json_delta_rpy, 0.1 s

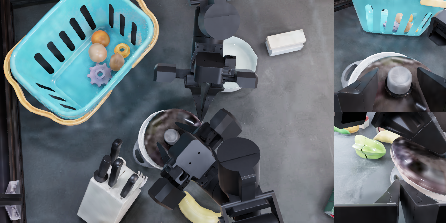R 44 -119 60, 22 86 -45, 97 -24 1, 0. L 109 -80 91, 46 -71 -53, -78 -61 14, 44. Camera 142 27 764, -5 -22 -97, -98 18 1

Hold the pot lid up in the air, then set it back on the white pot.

{"left": {"grip": 0.46}}
